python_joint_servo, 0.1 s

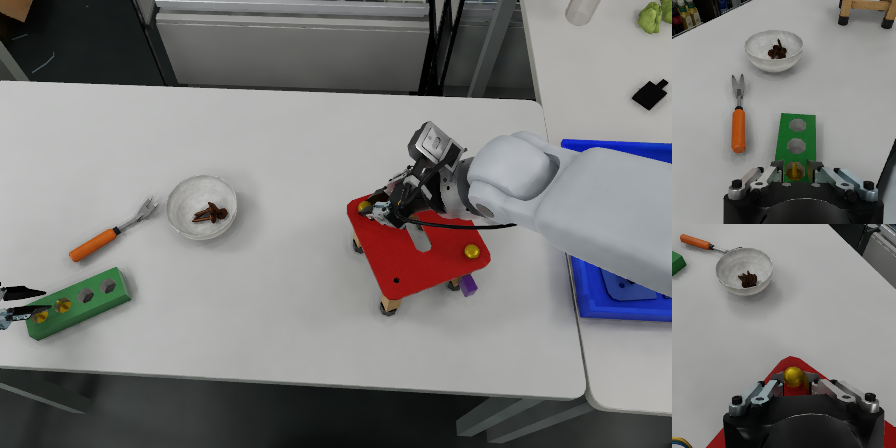R joints 53 64 -110 87 99 -20 -19, 579 -2 148, 25 52 -82, 91 -42 1, 22. L joints 46 3 17 -76 -56 -8 57, 416 497 72, 41 -57 -71, -82 -58 0, 25. Camera 167 14 896, 45 3 -89, 7 -100 0
right.servo_j([0.924, 1.121, -1.927, 1.521, 1.730, -0.348, -0.331])
right.gripper.move(0.022)
left.servo_j([0.805, 0.061, 0.298, -1.329, -0.984, -0.146, 0.990])
left.gripper.move(0.025)

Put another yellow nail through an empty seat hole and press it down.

right.servo_j([0.911, 1.119, -1.938, 1.526, 1.729, -0.341, -0.319])
right.gripper.move(0.000)
left.gripper.move(0.026)
